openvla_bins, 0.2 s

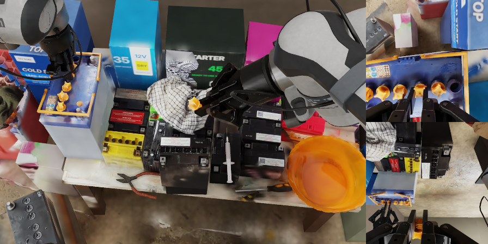R 38 -28 801, -74 32 59, -1 87 -49, 14. L -285 -124 1019, 1 51 86, 19 -85 49, 15. Camera 1049, -1 -49 -87

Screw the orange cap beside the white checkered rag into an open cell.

128 128 128 128 128 128 0 128 129 130 127 128 129 1
